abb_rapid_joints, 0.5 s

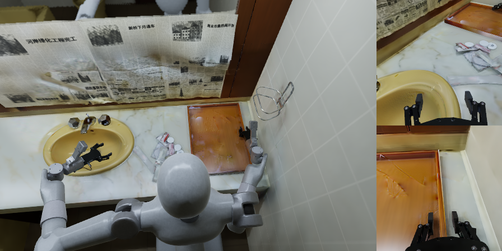R joints 0 6 27 -90 -8 29 30, 526 -391 26, 88 1 -47, 1 -100 1, 31. L joints 41 74 -26 -81 -58 -7 -63, 380 423 166, 59 -68 -43, -76 -65 0, 71. Camera -104 1 1320, 46 -3 -89, -6 -100 0
T_ROB_R: MoveAbsJ [0.3,6.3,26.6,-90.1,-7.7,28.7,29.8], vmax, fine, tool0;
T_ROB_R: g_MoveTo 31.4;
T_ROB_L: MoveAbsJ [40.5,74.4,-25.6,-81.3,-57.7,-6.7,-62.5], vmax, fine, tool0;
T_ROB_L: g_MoveTo 70.6;

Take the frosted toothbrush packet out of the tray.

T_ROB_R: MoveAbsJ [-1.7,6.8,26.9,-100.7,-7.5,38.0,31.7], vmax, fine, tool0;
T_ROB_R: g_MoveTo 56.6;
